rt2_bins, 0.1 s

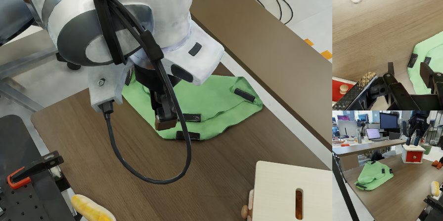R 522 43 190, 5 8 -100, 28 95 9, 44. Camera 299 -386 809, 30 54 -78, 88 -48 0

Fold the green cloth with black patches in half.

0 134 133 119 127 129 122 126
